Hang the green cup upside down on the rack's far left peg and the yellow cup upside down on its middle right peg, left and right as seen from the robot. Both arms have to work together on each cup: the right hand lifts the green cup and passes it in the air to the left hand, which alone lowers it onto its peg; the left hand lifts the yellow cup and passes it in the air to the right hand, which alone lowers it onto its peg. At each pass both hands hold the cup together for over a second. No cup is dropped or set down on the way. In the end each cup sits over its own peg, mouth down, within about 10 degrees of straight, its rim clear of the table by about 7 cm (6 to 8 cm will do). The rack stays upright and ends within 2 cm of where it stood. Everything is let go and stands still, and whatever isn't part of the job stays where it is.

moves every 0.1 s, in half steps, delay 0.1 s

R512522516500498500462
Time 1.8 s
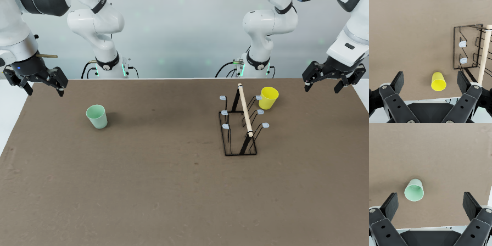C554 R398639378494600505400494500088e401581493 L606637381499600505400499507088e604581497

R524544534498498500462
R544580562497496503462
R559604592495494503479
R569618618493494506495
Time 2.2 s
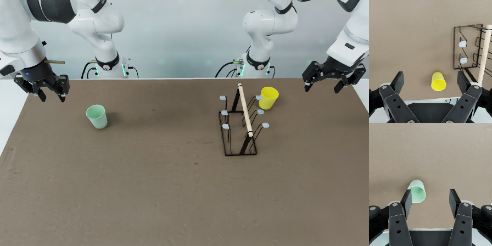C554 R401647380494600506400494498052e401580495 L606637381499600505400499507088e604581497

R568622633491492506500
R560620632491492506500
R550616626490492508500
R536608609490494508500
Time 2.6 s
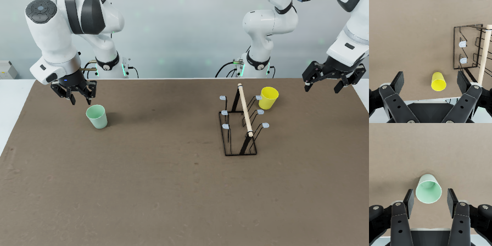C554 R413666394493600504400493494049e402578508 L606637381499600505400499507088e604581497

R526602593492494508500
R516590572491496506500
R508580558493496506500
R501564543493498506500
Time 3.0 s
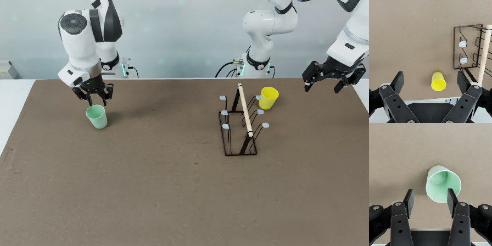C554 R419683406491600502401492491049e402578516 L606637381499600505400499507088e604581497

R499550533493500506500
R496526521493500506500
R495508513495500505500
R494496510495500505500
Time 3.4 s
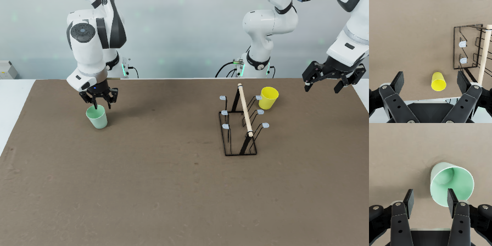C554 R420692410491600501401491490049e402578516 L606637381499600505400499507088e604581497

R493492508495500503500
R493490506495500503500
R493490508495500503500
R493492508495500503500
R498494509
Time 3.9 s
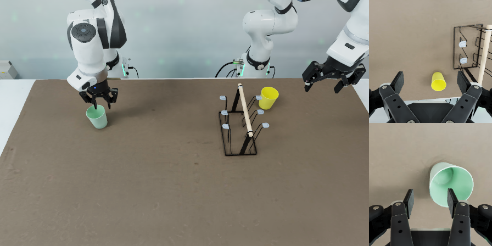C554 R420692410490599500401490490049e402578517 L606637381499600505400499507088e604581497

R499496506
R501498504
hold
hold
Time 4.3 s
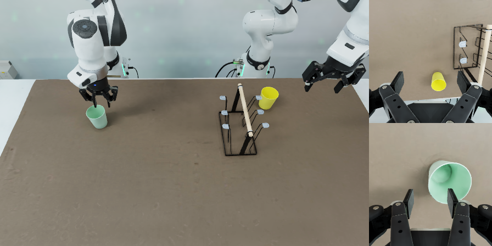C554 R419691412489599498401489490049e401578520 L606637381499600505400499507088e604581497

R499502496
R499502496
R499502496
R499502496
R499502496
R499502496
R499502496
R501502496
R501502496
R501502496
R501502496
R501502496
R501502496
hold
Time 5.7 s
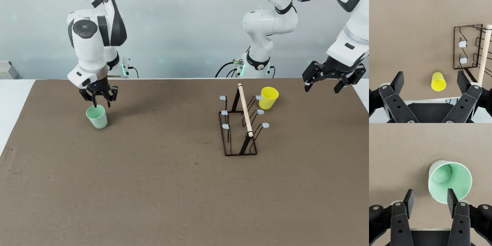C554 R419691412489599498401489490049e401578520 L606637381499600505400499507088e604581497

hold
hold
hold
hold
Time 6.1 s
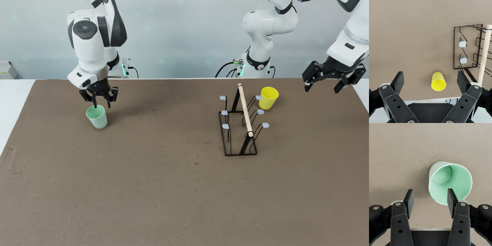C554 R420691411489599499401489490049e401578519 L606637381499600505400499507088e604581497

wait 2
R496512501
R496526501
R493548497
R491570498
R489576498
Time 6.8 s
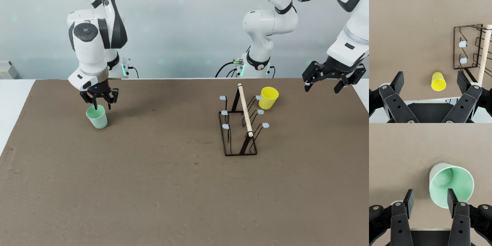C554 R420695410489599498401489490049e402578516 L606637381499600505400499507088e604581497

R488574501
R490550502
R493526504
R493510504
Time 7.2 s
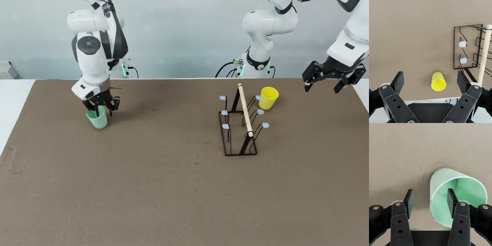C554 R419704410489599499401489490049e403578510 L606637381499600505400499507088e604581497

R493500506
R493498506498502500460
R493498506498502500460
R493498506498502500460
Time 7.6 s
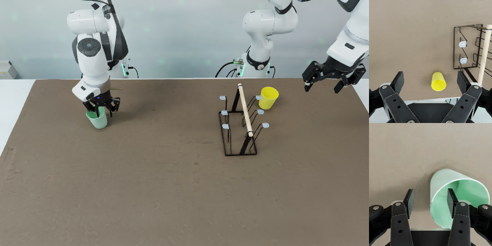C554 R419704410489599500401489490041e403578509 L606637381499600505400499507088e604581497

R495498505498500500467
R497498507500500500483
R499498506500500500490
R499496506500500500494
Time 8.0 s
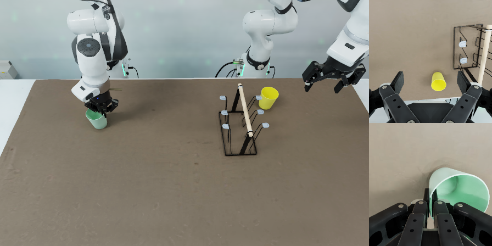C554 R418705410489599499401489491006e403578510 L606637381499600505400499507088e604581497

R499496504500500500494
R499496504500500500494
R500496502
hold
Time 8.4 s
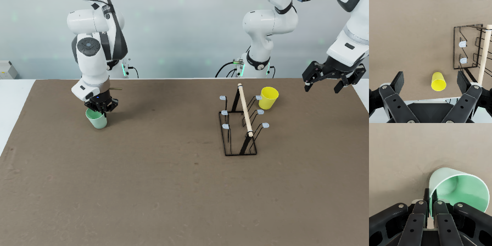C554 R418704410489599499401489491006e403578510 L606637381499600505400499507088e604581497

hold
hold
R508474498
R516446497
R533400493506500489494
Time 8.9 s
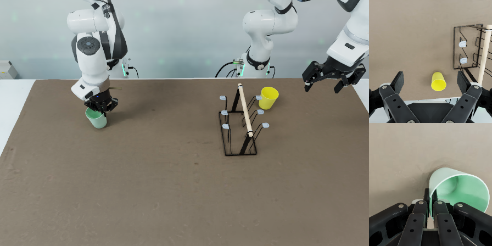C554 R418703410489599499401489491006e402578512 L606637381499600505400499507088e604581497

R551364489511500475494
R580346483516498460494
R598344479520496449494
R617360473523496444494 L488502503502494510500
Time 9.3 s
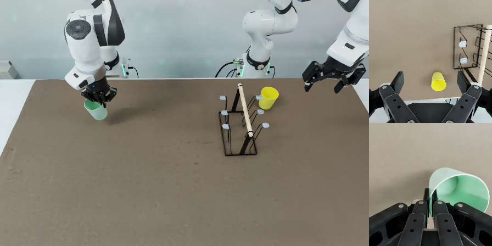C554 R423685409498600503400498492006e401578517 L606637381499600505400499507088e604581497

R630376466524496442494 L475504507503488522500
R644396456526496439494 L454508512507478540500
R654410448528494439494 L439510519509470551500
R661426440529494436494 L433512523511464559500
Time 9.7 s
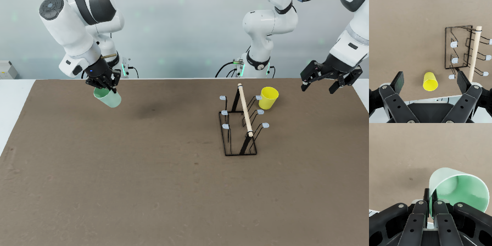C554 R440664408525596511404526494006e400578516 L601637382487599506401487501088e605581497

R666436433531492436494 L430512526511462561500
R669444430531492436494 L426510528512460563500
R671448428529494434494 L425506531510460563500
R673452428527494435494 L423504533510460563500
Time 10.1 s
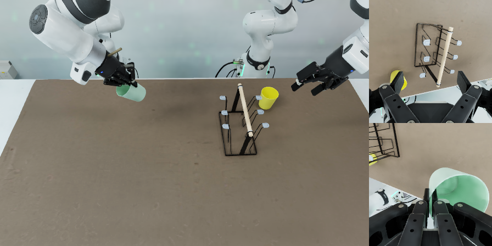C554 R462652403552582523416554499006e403579503 L591640384455589507411457482088e606581497

R671456430527494435494 L426502535507458562500
R671458432525494437494 L426504537507458562500
R674462433525494437494 L426504537509456561500
R672468434522494440494 L426504537509456561500
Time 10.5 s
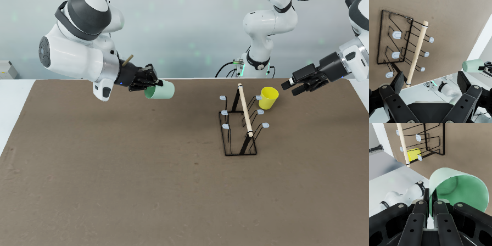C554 R486644397574559533436577507006e407582488 L580641386428569501435433465088e607580502

R670472434522496442494 L428502536509456561500
R658478437520496449494 L428502536509456561500
R646482439516496453494 L430502536509458561500
R629484443513496458494 L430504538507458562500
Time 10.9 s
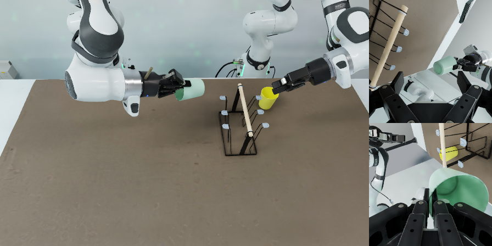C554 R509639391586535538457589516006e412589475 L568642389410543488468419450088e606579509

R615486446512498463494 L430504536507458560500
R596490451509498467494 L436504534506462556500
R582492455508500472494 L440504536505464552500
R563496462505500476494 L457500530504472538500
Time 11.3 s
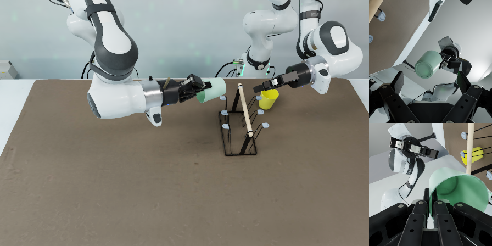C554 R524636388589520541470593521006e417595467 L558643392405513472505418443088e606579515

R550500465504500481494 L472498522501478524500
R534504470503502485494 L487492515499486513500
R527506474503502487494 L494486510497490505500
R522508477502502489494 L497486507496492501500
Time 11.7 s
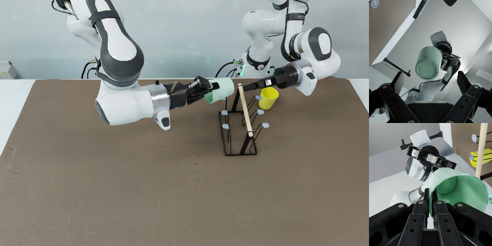C554 R528635386590515542474594522006e419598463 L554645394407501464522422442088e605579518

R522508477502502489494 L497486507496494501500
R522508477502502489494 L495488507496494501500
R522510477502502489494 L495488507498494500500
R518512480502500491494 L495490507
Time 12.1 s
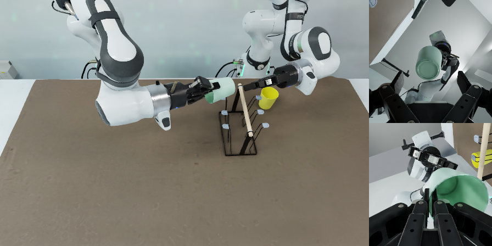C554 R529634385590514541476594522006e419599463 L554644394407500463523422442088e605579519

R513514485 L497492507
R508508490 L499496504
R501500496
R497494503
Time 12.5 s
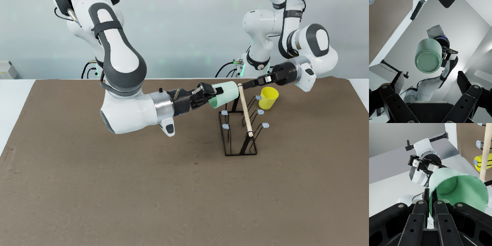C554 R532637382591510541479595523006e420602459 L553643395408500462524421443088e605579522

R495490505 L501502496
R495494505 L501502496
R495498505 L501502496
R495500505 L501502496
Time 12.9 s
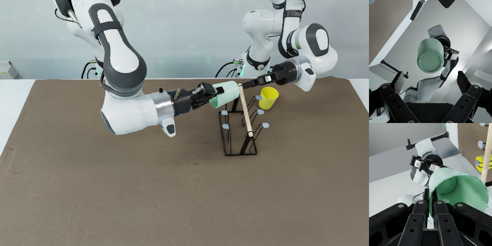C554 R531636382590510542479595522006e421602459 L553643395408500461524421443088e605579522

R495500505 L501502496
R497500507 L501502496
R497500507 L499502496
R497500507 L499502496
R497502505 L499502496
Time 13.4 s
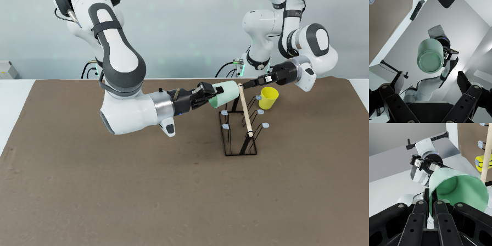C554 R531635382590510542479595522006e421602459 L553643395408500461524421443088e605579522

R497502505 L499502496
R498504502 L499502496
hold
hold
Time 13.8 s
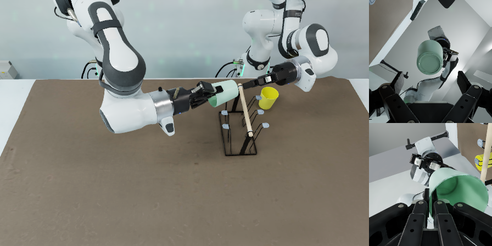C554 R531635383590510542479595523006e420601460 L553643395408500461524421443088e605579522

hold
hold
hold
hold
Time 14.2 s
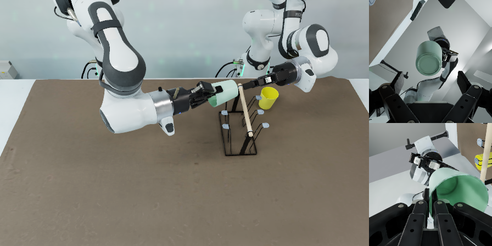C554 R531636383590510542479595523006e420601460 L553643395408500461524421443088e605579521

hold
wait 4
L478500494
L458500487498500498500
L433502476
